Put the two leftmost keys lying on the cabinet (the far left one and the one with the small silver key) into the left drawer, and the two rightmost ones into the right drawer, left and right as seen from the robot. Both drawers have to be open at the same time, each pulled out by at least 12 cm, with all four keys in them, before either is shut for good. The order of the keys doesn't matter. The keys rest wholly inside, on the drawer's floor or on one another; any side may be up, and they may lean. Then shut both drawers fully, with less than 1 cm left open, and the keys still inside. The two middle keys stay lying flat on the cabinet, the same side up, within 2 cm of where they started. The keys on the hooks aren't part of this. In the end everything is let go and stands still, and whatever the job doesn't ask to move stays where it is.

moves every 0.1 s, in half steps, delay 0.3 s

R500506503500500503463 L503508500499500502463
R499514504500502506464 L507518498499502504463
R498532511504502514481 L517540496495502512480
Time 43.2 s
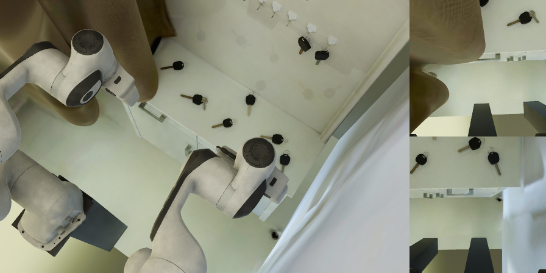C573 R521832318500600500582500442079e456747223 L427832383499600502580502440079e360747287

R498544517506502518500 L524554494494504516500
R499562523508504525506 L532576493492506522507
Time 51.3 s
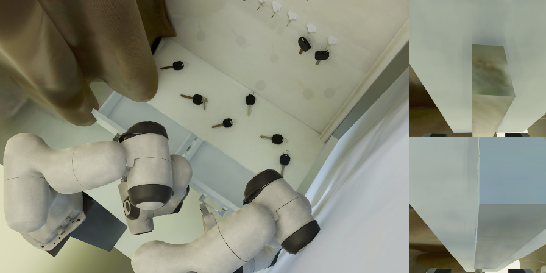C573 R489923317459502591502600499037e539808296 L421922363471504596500600496038e457801322

R527400505471482472500 L521398518456510499500
R539408513468480470500 L534404524453510499500
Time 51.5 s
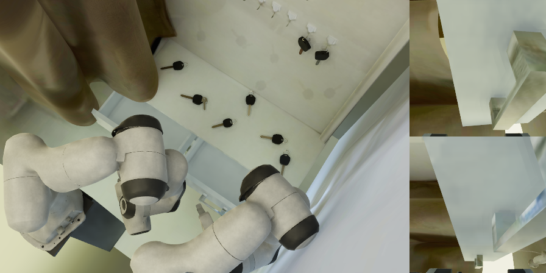C573 R487916315453510587509599493037e534795297 L420913362472513595500599486038e451788324

R559422530464478472500 L558420531450510500500
R566434533462476473500 L568430537448510500500
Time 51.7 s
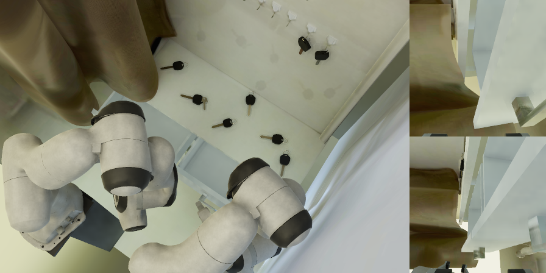C573 R489905315449524583520597485037e523776294 L422903363475528593500596471038e439769326

R577448537461476472500 L574438540446510501500
R584456538460476473500 L574440540448510503500
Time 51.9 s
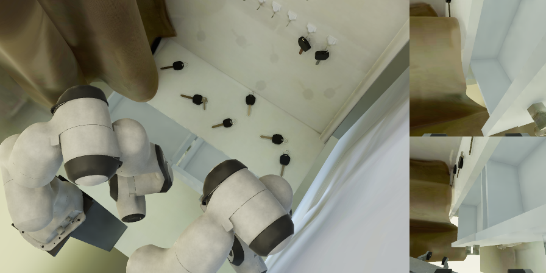C573 R495897318446540574533591475037e509759286 L428894366479545587499589454038e421754327

R587468540462476470500 L577448540449510501500
R588478539465476467500 L577456540448512500500
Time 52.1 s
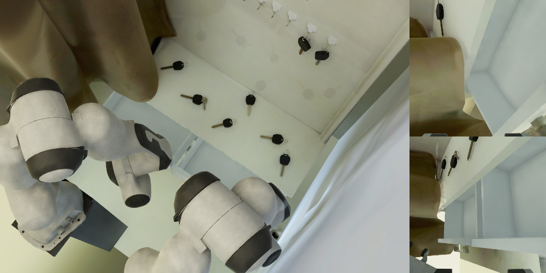C573 R504891322445556563545583466037e498750278 L436887370482561577497578437038e406746326

R588498533467476464515 L572480551450512500514
R590508530470476461515 L570498557452510498514
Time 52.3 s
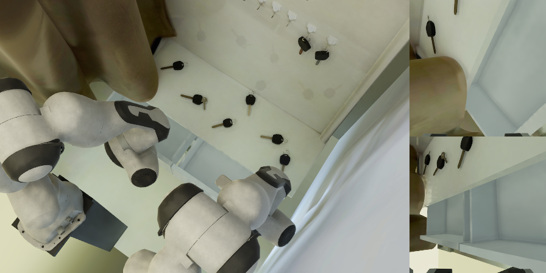C573 R513887327447570549557571460037e494747275 L445881373485575565495565424038e397743325

R593524530474476459509 L568530569456510496509
R594530528476476458500 L565548572457512495500
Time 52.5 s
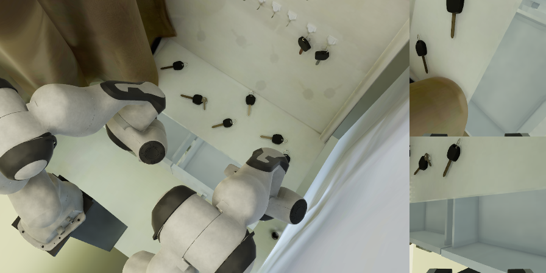C573 R522886331454581536570558458044e493747276 L453878378488586550491550414043e396743327

R555518516485486477500 L536534547474508496500
R552516516487486475500 L539534547474506496500
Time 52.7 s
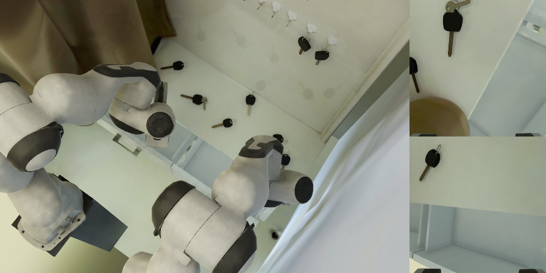C573 R532888334465591524582542460053e494749280 L460880385491593536489535407052e401746333

R575518517485480466500 L552540556468510494500
R581524525482480463500 L554552572466508494500
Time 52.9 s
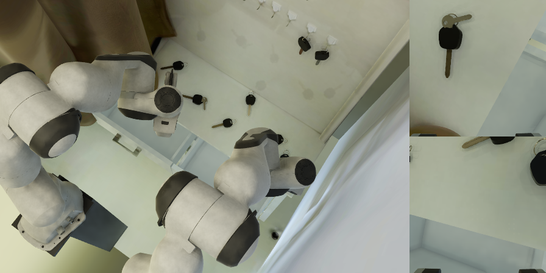C573 R539891337474595515588530463053e495751284 L465886392494597525487524404052e406749338

R561526524482484472500 L542550562471506494500
R543508511490490481500 L529518528481506497500
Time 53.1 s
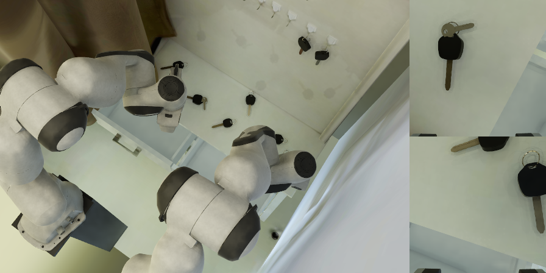C573 R546892338485598510594517469053e495754289 L470888396497599515484515402052e410754346

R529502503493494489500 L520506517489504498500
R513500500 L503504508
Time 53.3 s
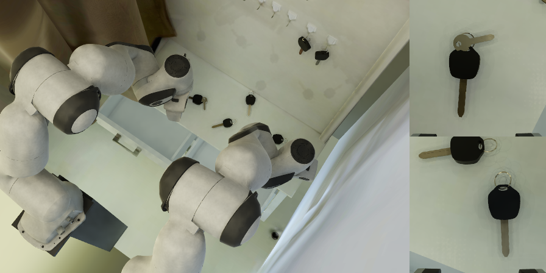C573 R552895341495600503597505475053e495757294 L474895404499600505482505402052e412759354

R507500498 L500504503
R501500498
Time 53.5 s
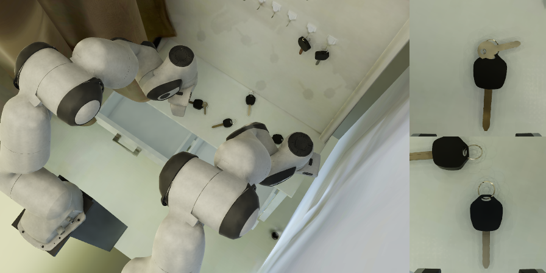C573 R555896342499600501597501477053e495758296 L477895405500600501481500402052e412761357

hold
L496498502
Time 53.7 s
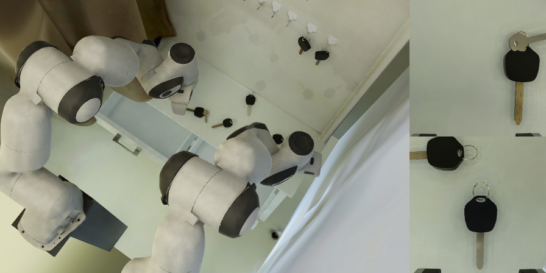C573 R556896342500600500597500477053e495759297 L477896406500600500481500402052e412762358

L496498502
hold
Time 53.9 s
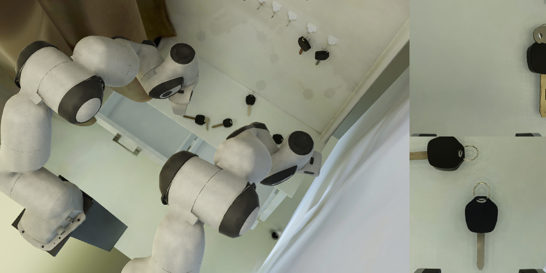C573 R556896342500600500597500477053e495759297 L477896405500600500480500402052e412762358

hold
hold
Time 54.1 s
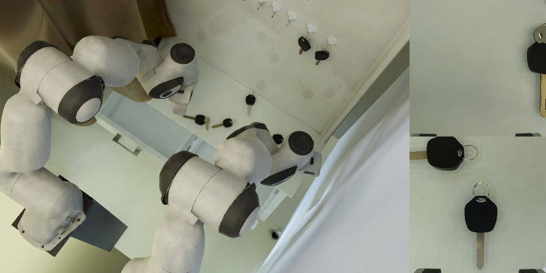C573 R556896342500600500597500477053e495759297 L477896406500600500480500402052e412762358

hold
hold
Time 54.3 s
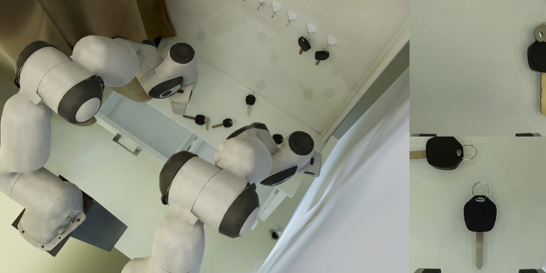C573 R556896342500600500597500477053e495759297 L477896406500600500480500402052e412762358

R502504504 L505502491
R502506507 L510504482
R504516520 L524508460500498500500
R506524526 L535512443500496500500
R508532533 L541518430500494500500
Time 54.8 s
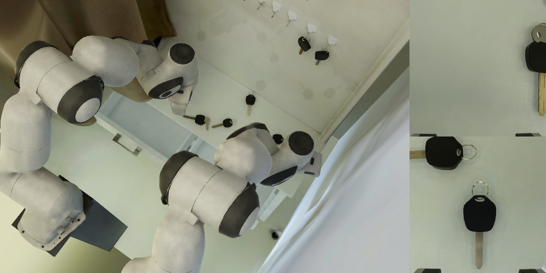C573 R556896342500600500597500477053e495759297 L477896404500600500480500402052e413762358

R510534532 L541522430
R508530528 L530528449503496500500
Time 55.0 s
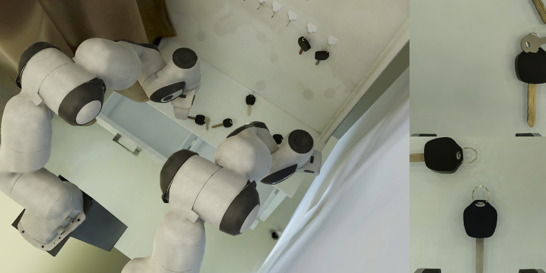C573 R556898345500600500597500478053e496761299 L481897398500600499481499402052e415762356

R506528521 L524534466
R504524514 L513536488
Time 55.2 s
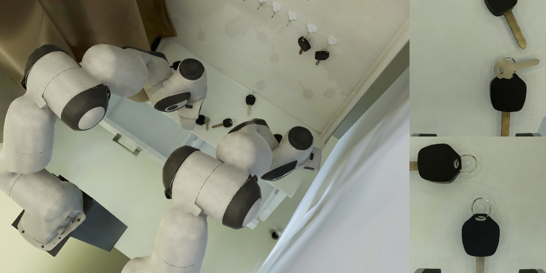C573 R557902348500600499597500478053e497764302 L485899390500600499483499401052e418762354

R503522508 L508536499
R502514504 L503526505
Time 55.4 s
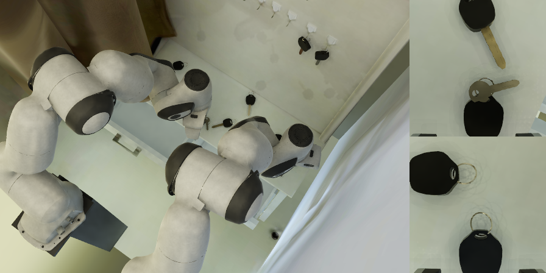C573 R558904350500600499597500477053e498767305 L488902386500600500484500401052e421764354

R500508503 L503516503
R500504503502500501460 L504506501500500500460
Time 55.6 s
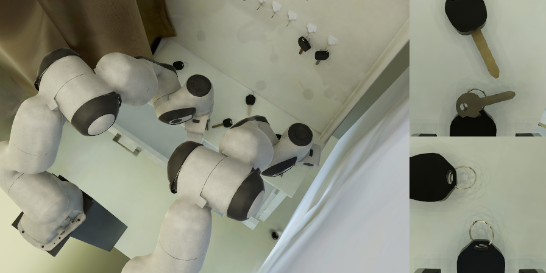C573 R558907351500600499597500477053e499768306 L488906385500600500484500401052e423766354

R500504503502500501460 L503502503500500500460
R502504501500500500472 L500504503500500500471
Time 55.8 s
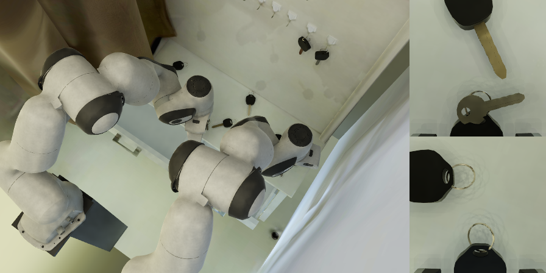C573 R558907351500600499597500477053e499769306 L488907385500600500484500401052e424767355

R502504501500500500476 L502504501500500500475
R502500501500500500476 L502500501500500500475
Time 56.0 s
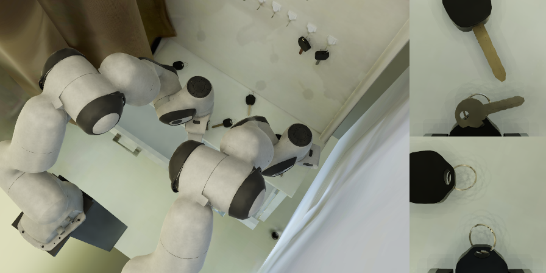C573 R558907351500600500597500477032e499769306 L489907385500600500484500401033e424768355

R502496501500500500476 L500496500500500500475
R500484500 L500484500
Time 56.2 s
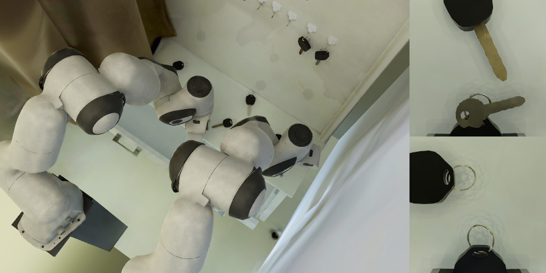C573 R558907351500600500597500477032e500769306 L489907385500600500484500401033e424768355

R497472497 L498472499
R495464496 L495466496
R494468495 L497470495
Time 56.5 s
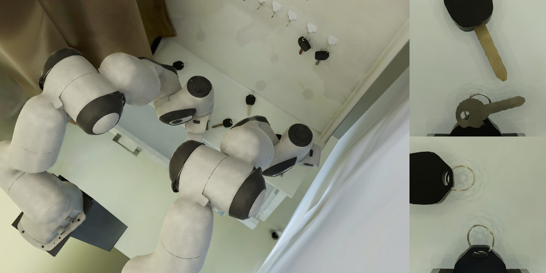C573 R558907351500600500597500477032e499768306 L489907385500600500484500401033e423767355

R497480497 L498480496
R497488497 L498488499
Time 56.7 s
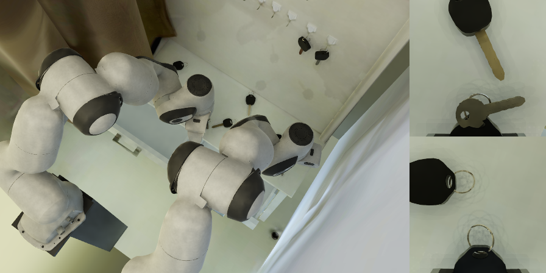C573 R558903351500600500597500477032e498766304 L488903385500600500484500401033e422765354

R498494499 L498496499
R498496499
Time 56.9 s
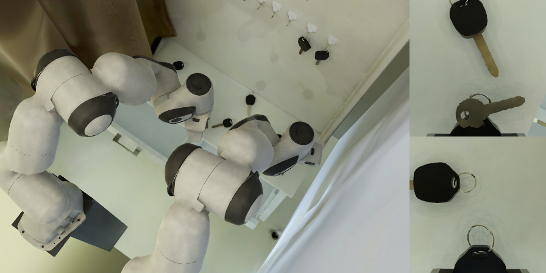C573 R558901350500600500597500477032e497765303 L488901385500600500484500401033e421763353

hold
hold
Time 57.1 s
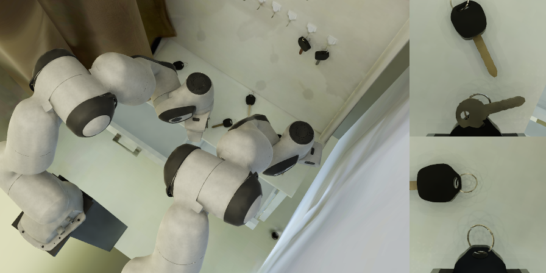C573 R558900350500600500597500477032e497764303 L488900385500600500484500401033e420763352

hold
hold
hold
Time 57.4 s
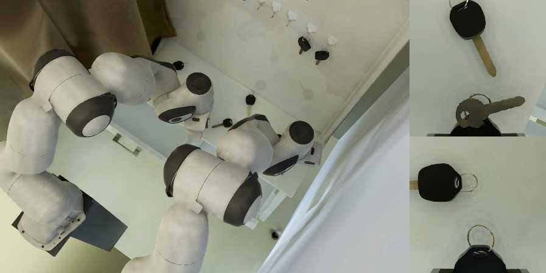C573 R558900350500600500597500477032e497764302 L488900385500600500484500401033e420763352

hold
R491498495500502500490 L494498500500494500490
R482494493501506498490 L489496501500488500490
R459488486503512500490 L476494500501474498490
R442482479504516498490 L466492500501462498490
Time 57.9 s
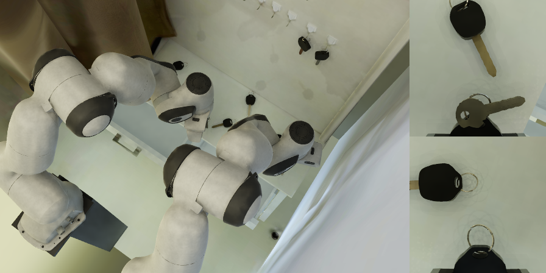C573 R557900350500600499597500477032e496763302 L488900385500600499486500401033e420762352

R425480470503520497490 L456490499501454498490
R420480468503522497490 L453488499503450497490
